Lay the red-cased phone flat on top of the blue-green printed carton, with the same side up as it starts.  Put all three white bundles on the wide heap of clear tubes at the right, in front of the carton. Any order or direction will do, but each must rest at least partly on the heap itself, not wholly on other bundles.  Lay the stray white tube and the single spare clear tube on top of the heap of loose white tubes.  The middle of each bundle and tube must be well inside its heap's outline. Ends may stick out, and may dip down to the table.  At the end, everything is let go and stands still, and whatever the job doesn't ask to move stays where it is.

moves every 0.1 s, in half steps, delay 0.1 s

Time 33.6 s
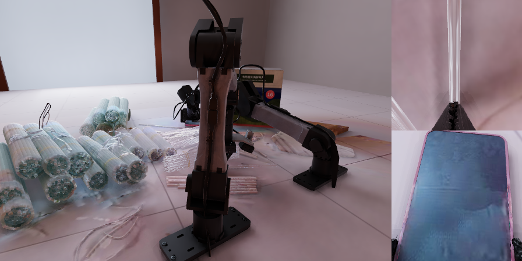C520 R499590543502567574600498500081 L523593426504600501505500400001

R520490479485498491490 L495512478490498501500
R518460478486498492490 L495504478489498503500
R516430477490498494490 L497494477489498503500
R513392478 L497462477490498501505
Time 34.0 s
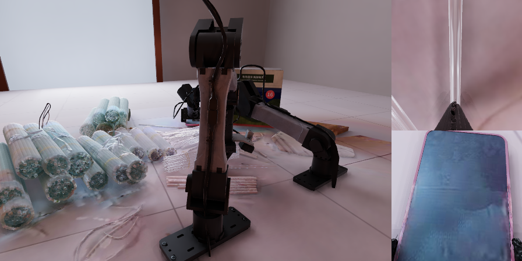C520 R500589541503570571600495501081 L523593426504600500505500400000

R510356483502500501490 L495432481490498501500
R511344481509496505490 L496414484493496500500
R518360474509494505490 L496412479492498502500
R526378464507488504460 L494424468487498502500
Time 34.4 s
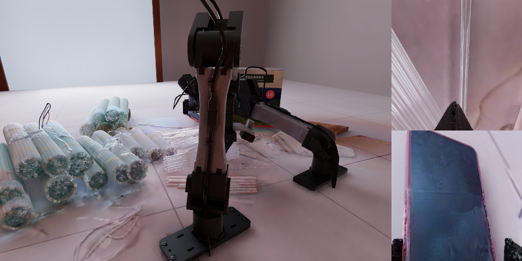C520 R502578538504572569600494502057 L523582428505600503505502400000

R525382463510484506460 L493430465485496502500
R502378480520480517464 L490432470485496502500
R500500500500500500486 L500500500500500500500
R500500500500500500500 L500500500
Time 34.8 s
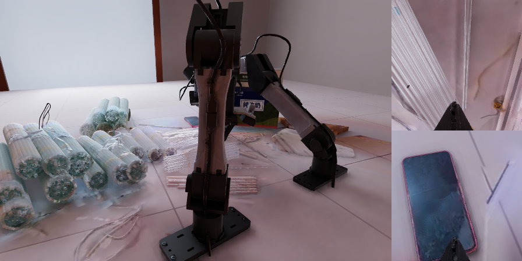C520 R508566531501572569600493506000 L523570428505600503505503400000

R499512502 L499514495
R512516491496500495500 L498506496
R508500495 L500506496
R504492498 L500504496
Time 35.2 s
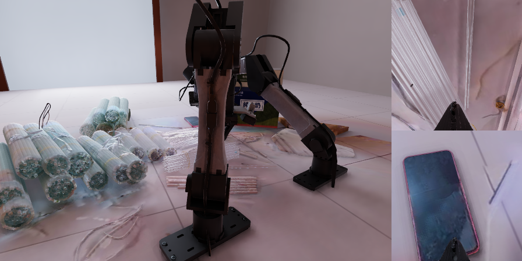C520 R508568532501573568600492506000 L523571428505600504505504400000

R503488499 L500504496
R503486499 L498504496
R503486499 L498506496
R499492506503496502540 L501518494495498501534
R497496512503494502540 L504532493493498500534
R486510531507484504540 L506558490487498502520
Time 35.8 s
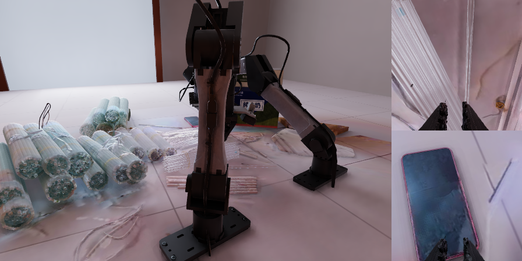C520 R508569532502573568600492506026 L523571429505600504505504400023

R475520546511476505540 L509582485485496502500
R481522542508478502540 L509580482482496503500
R487534548509478501528 L509570485485496502500
R487544548507478500512 L509552489488496500500
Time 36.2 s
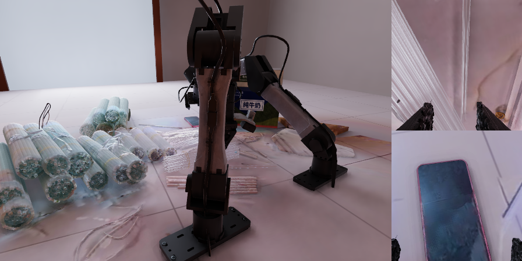C520 R504569536494570571599495514086 L523577428504600501505501400034

R484548546507478500500 L508548486490496501500
R484546542506478501500 L509550482487496502500
R485536536504480500500 L507548481486496501500
R488524532506482501500 L507542481487496502500
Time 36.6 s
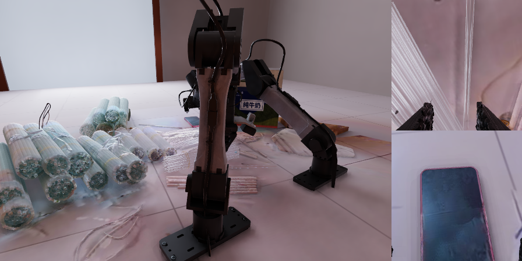C520 R503575541487569571597495522093 L524580429504600501505501400034

R489518530506486501500 L504538481487496502500
R489512530508488502500 L505534480487496502500
R490510532508488502500 L505534480487496502500
R489506533509488505500 L505534480487496502500
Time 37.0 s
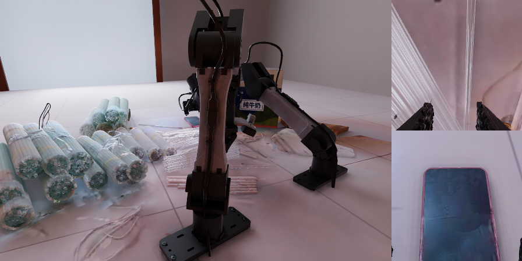C520 R502579543484569571596495527093 L524580429504600501505501400034

R492502533509490505500 L505534480487496502500
R494498529507492504500 L505534480487496502500
R494494525507494504500 L505534480487496502500
R495494520507494504500 L504528481487496502500
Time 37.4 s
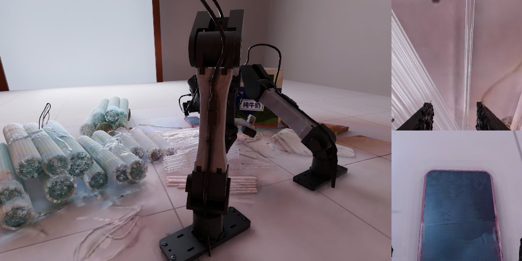C520 R501580545481568571595495530093 L524582428504600499505499400034

R496494519505494503500 L503516488493496500500
R499496518506496501500 L500506496
R500496516506496501500 L500502496
R501496517506496501500 L500500496
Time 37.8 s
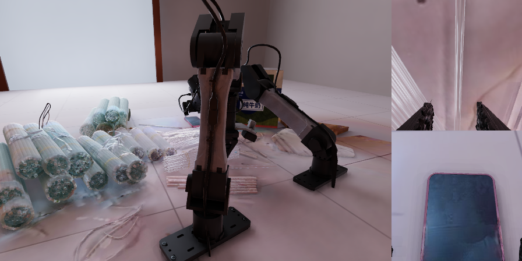C520 R500580545480567571595496531093 L524585427503600496506496400034

R501498517
R502498515
R502500515
R502500515
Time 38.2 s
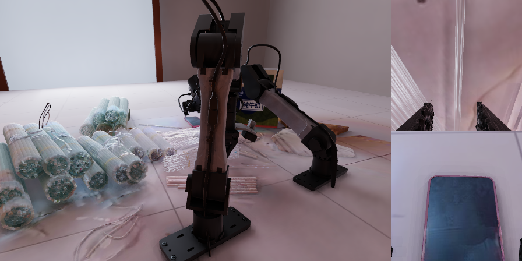C520 R500579545479567572595496531093 L524585427503600496507496400034

R502502515
R502500515
R502500515
R502500515
R502500515
R502500515
R502502513
R501502510
R500502504
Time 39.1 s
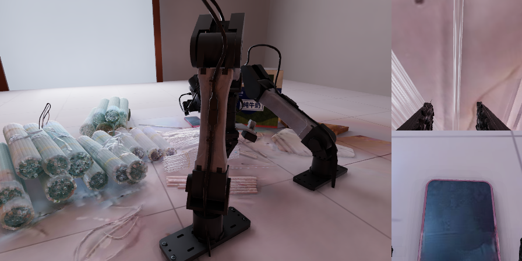C520 R501579547479566572595495532093 L524585426504600495507495400034

R496502502
R497502501
R497504501
R497502501
R497502501
R503506502 L500508500
R510508503 L501518503
R510512503 L501528503
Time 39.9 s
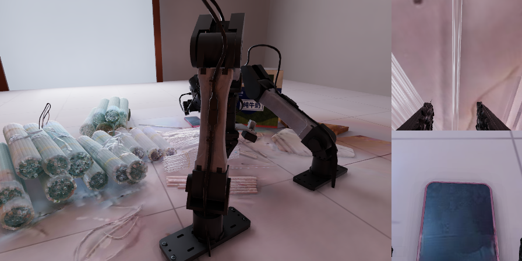C520 R501579548478565573595496532093 L524585426504600495507495400034

R511518502 L503532511
R505530499 L503536514
R502544497 L504538516
R501556494 L503540514
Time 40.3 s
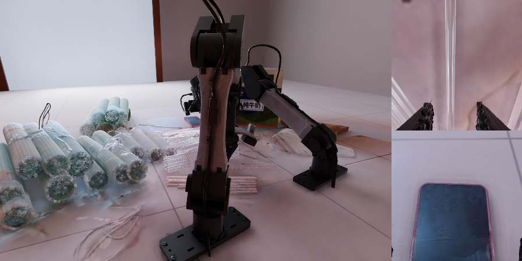C520 R502580549478564573595496532093 L524588425503600494507494400034

R501564494 L503540514
R502566492495500497500 L503540514
R502564492495500497500 L503540514
R506560487493500496500 L502538515
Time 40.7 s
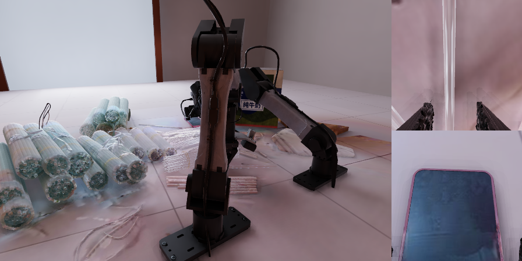C520 R502587548478565573595496532093 L524593425504600494507494400034

R508560484491500495500 L502538515
R510562480490500494500 L502530515
R513574475486500492500 L502528513
R517586473483500490500 L503530511
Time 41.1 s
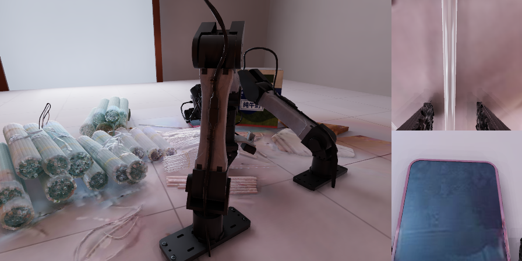C520 R502590549478565573595496532093 L524595425504600494507494400034

R520600467479500488500 L503530511
R521600466481500486500 L503532511502502501495
R522600464479500485500 L503532511502502501495
R523600462477500484500 L501532510502500501490
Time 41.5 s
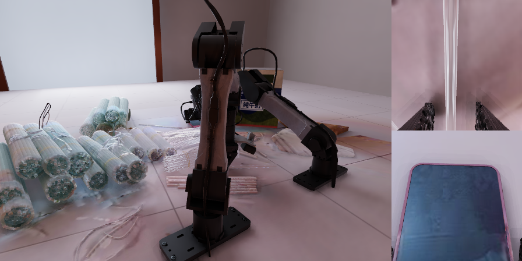C520 R502590549477563574595497532093 L524595425503600495507494400031

R526602462477500484500 L502530508500500500490
R526602462477500484500 L503530507500502500490
R524604461477500484500 L503532502498502499490
R527604460475500483460 L503530502497502501491
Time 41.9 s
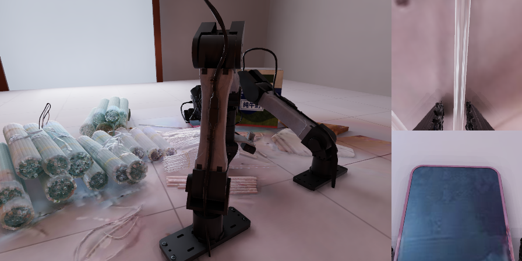C520 R501591549477562575595497532093 L524595427503600497507496400017

R527606460475500483460 L502530501497502501493
R528606458475500480460 L501530503497502501494
R528608458474500482460 L502532501497502501495
R528608458474500482460 L500530500497502501495
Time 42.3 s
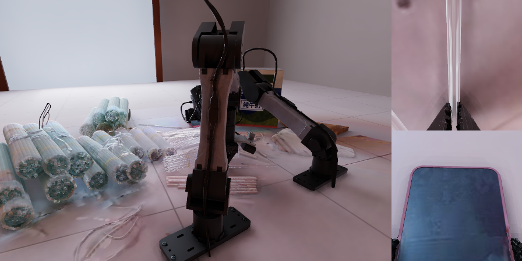C520 R501591550476562575595498532079 L525595427504600497507497400006

R528610458474500482490 L500530500497502501495
R522590464477500484490 L499524497
R518574466481500486490 L499520495497502501505
R516562470484500488490 L500516493
R516562470484500488490 L500516493
R514552473484500488490 L500514493
R511546474486500489490 L498512492
R512538477487500490490 L500510493
R511534478487500490490 L500508493
R508528479489500491490 L500506493
R508522479489500491490 L500504493
R507516481491500492490 L498504492
R506516483491500492490 L500502493
R507516481491500492490 L500502493
R507516481491500492490 L500502493
R507516481491500492490 L500502493
R507516481491500492490 L500502493
R507516481491500492490 L498502492
R508516484491500492490 L500502493
R508516484491500492490 L500502493
R508514484492500493490 L500502493
R507512485492500493490 L499502495
R507514485492500493490 L499502495
R508514486492500493490 L500502493
R508512486492500493490 L499502495
R508512486492500493490 L499502495
R507514485492500493490 L499502495
R507512485492500493490 L500502493
R507512485492500493490 L499502495
R508512486492500493490 L499502495
R508512486492500493490 L499502495
R508512486492500493490 L500502493
R507512485492500493490 L499502495
R507512485492500493490 L499502495
R508512486492500493490 L499502495
R510512487492500493490 L499502495
R510512487492500493490 L499502495
R508512486492500493490 L499502495
R507492485492500493490 L499488495
R505470484492500493490 L499476495
R503432483492500493490 L499444497
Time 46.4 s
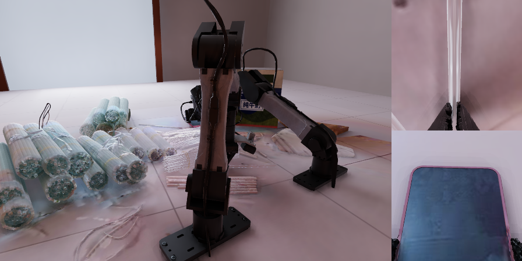C520 R501590549476562575595497532079 L524595426504600495507495400006

R502394485493502496490 L501412510
R504358479497500498490 L503394523510500499500
R503328476 L505394526513500498500
R495334485511500509490 L503428518510500499500
